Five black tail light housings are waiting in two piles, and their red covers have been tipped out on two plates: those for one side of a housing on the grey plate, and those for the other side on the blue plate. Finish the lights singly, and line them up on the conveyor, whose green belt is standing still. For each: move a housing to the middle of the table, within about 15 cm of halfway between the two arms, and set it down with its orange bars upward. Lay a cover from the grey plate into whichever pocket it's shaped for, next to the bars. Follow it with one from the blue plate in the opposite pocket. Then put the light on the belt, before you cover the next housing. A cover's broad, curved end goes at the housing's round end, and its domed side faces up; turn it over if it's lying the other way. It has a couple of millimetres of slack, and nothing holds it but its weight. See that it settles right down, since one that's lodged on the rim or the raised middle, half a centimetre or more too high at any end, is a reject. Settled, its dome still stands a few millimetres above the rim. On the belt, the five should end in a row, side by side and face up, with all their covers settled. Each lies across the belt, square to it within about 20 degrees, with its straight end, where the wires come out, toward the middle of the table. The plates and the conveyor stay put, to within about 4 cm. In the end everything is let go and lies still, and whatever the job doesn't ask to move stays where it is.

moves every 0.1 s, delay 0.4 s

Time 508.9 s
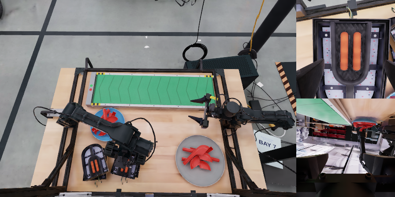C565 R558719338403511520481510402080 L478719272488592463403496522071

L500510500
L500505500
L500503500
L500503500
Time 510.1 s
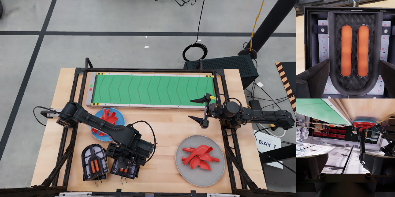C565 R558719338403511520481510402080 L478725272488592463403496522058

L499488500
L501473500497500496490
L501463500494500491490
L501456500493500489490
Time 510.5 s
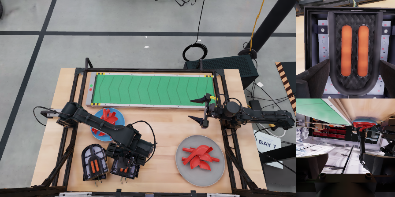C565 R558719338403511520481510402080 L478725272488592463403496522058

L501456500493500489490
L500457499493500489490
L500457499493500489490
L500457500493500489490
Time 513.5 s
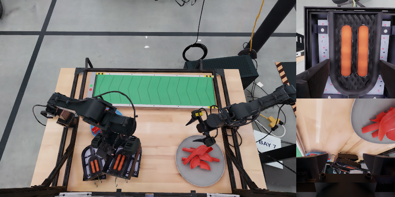C565 R558727304441578481543511410080 L479680272519580443408535518058

R510510475506491485500
R509509480506492488500
R507507486505494491500
R504504492502496495500
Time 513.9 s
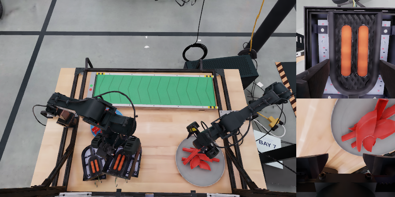C565 R561732291467593482561506421080 L479680272519580443408535518058

R501501497
hold
hold
hold
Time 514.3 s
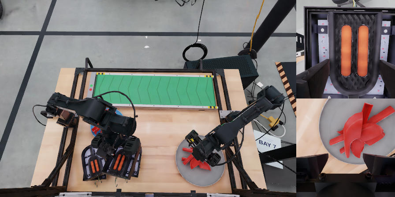C565 R564734285481597486568503426080 L479680272519580443408535518058

hold
L502502501500499500490
L507506504500495502490
L514513508501490504490
L520518513501484506490
L524525517500480508490
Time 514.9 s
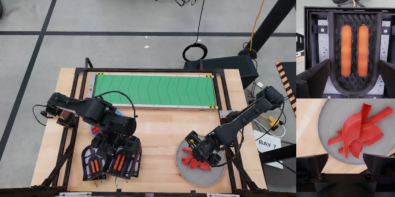C565 R565735284482597486568502427080 L479680272519580443408535518058

L528530521500476509490
L530533526500472510490
L530536530499469510490
L529541534498467510490
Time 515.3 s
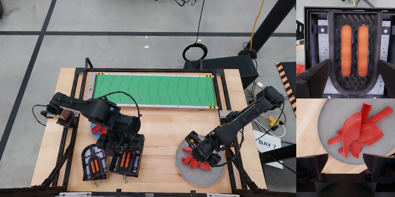C565 R565735284482597486568502427080 L486687276524582448404529500058

L528543537498465510490
L524543539498464509490
L521544542497464508490
L516544543496464507490
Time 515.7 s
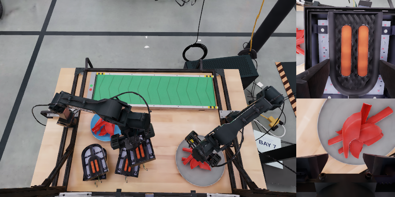C565 R565735284482597486568502427080 L498702288533585460410516460058

L512541542496465506490
L507539540497467505490
L504536538497469503490
L501533534497472502490
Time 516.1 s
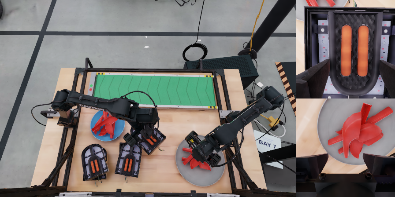C565 R565735284482597486568502427080 L506719305539589476439505421058

L499528529497476502490
L498522524498480501490
L497516518498485501490
L498509511499491500490
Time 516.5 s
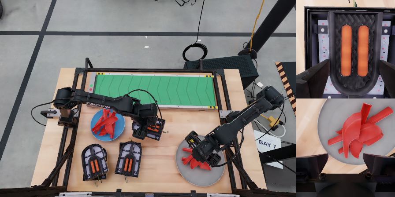C565 R565735284482597486568502427080 L508733320543590490478500402058

L499503504499497500490
hold
hold
hold
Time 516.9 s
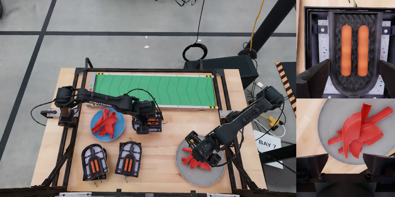C565 R565735284482597486568502427080 L506740327543590497500497400058

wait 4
L500505500501500501490
L500509500501500503490
L500512500500500503490
L501512500500500503490
L500512500501501503490
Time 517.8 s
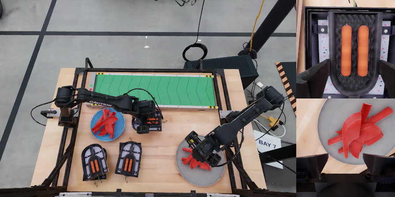C565 R565735284482597486568502427080 L506741327543590498500497400058

L500511500501501503490
L500509500
L500506501
L500505500
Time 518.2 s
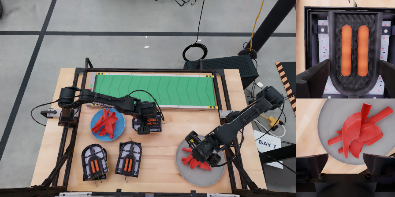C565 R565735284482597486568502427080 L507745327539592498500498400058

L500505500
L500503500500500500514
L499502500500500500513
L499502500500500500511
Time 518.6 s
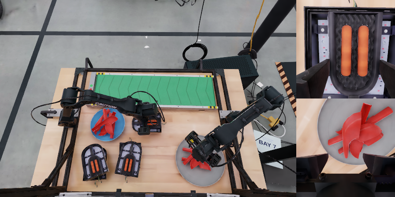C565 R565735284482597486568502427080 L506748327537593498499498400058

L499503500
hold
hold
hold
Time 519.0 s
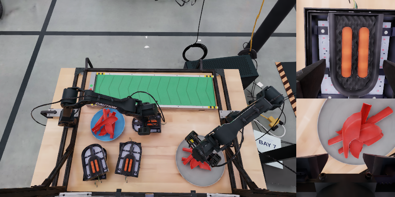C565 R565735284482597486568502427080 L507748327538593498499498400069

L500495500
L499489500
L499486500
L500485500
L501479500500500500510
L500473500500500500510
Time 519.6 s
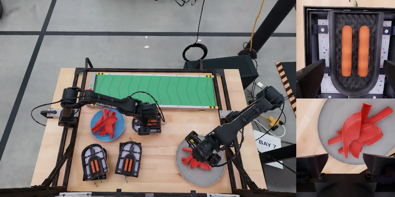C565 R565735284482597486568502427080 L506747327537593498499498400069

L500481500500500500506
L500493500
hold
hold
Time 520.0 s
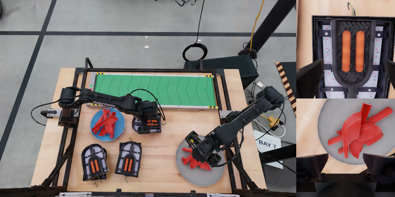C565 R565735284482597486568502427080 L507739327537593498499498400078

L500498500
L497493500500500498500
L492488500499500496500
L488481500499500493500
L484476500499500491500
L480473499499501489500
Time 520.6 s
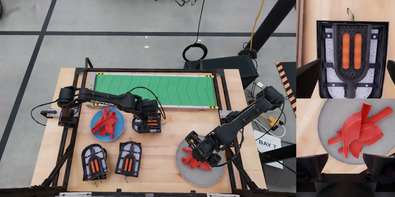C565 R565735284482597486568502427080 L506736327538593498499498400079

L475472499499501488500
L471472499499501487500
L469473499499501486500
L467475499499501485500
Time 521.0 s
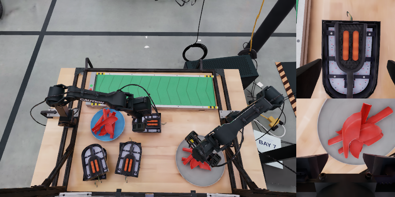C565 R565735284482597486568502427080 L500727327548587497499497400079

L465480498499501485500
L464485498499501485500
L465488498499501485500
L467492498500502485500
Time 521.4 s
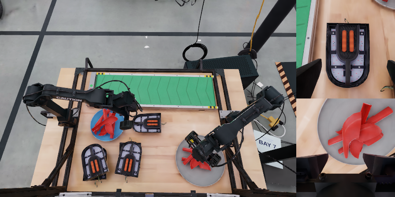C565 R565735284482597486568502427080 L488716327564576495497496400079

L469496498500502486500
L473500498500501486500
L477501498500501487500
L480503499500501489500
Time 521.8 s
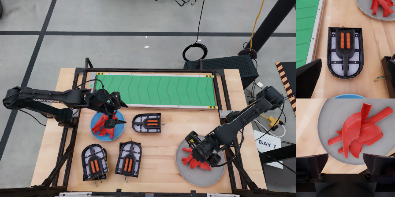C565 R565735284482597486568502427080 L474711326579561493494496400079

L484504499500501490500
L488504499500501492500
L491503499500500494500
L495502499500500497500
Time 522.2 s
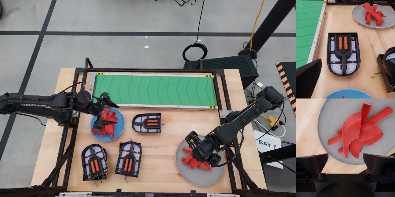C565 R565735284482597486568502427080 L465711326588546492492497400079

L498501499
hold
hold
hold
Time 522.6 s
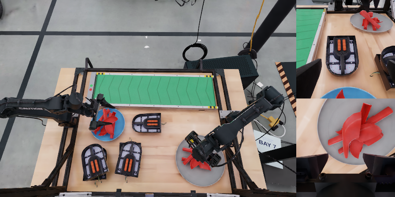C565 R565735284482597486568502427080 L461712325592539491491498400079

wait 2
R497507498500500499495
R494516497499500499495
R493520496499500498492
R494520495499500498492
R496517496499500499492
R497515497499500500492
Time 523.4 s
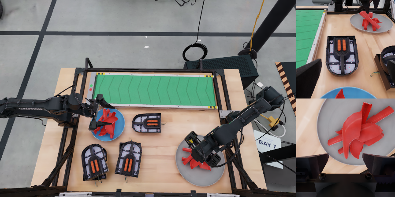C565 R563737284482597485568501427076 L461712325592538491491498400079

R497514498500500500492
R498514498500500500492
R499509498500500500492
R500505499500500500492
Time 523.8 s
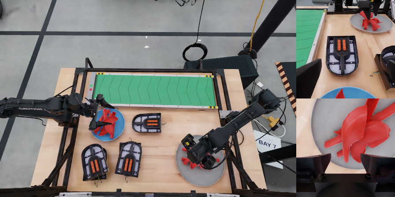C565 R562744282484597484568499427065 L461712325592538491491498400079

R499503500500500500492
R499503500500500500492
R500503500500500500492
R500502500500500500492
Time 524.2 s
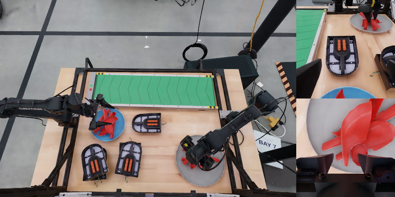C565 R561748282484597484568499427053 L461712325592538491491498400079

R500502500500500499492
R500501500500500500492
R500500500500500500492
R500500500501500500492
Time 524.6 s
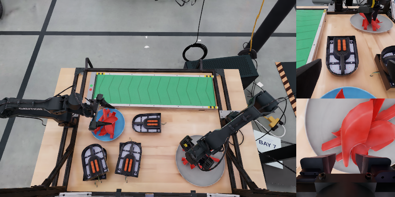C565 R561749281484597484568499427041 L461712325592538491491498400079

R500500500500500500492
R500500501500501500492
R501501501500500500492
R499500499500500500492
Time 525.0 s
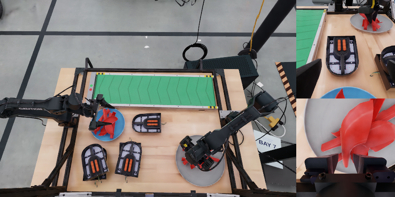C565 R561749281484597484568499427030 L461712325592538491491498400079

R500500500500500500492
R500500500500500500492
R500500500500500500495
R501500500500500500495
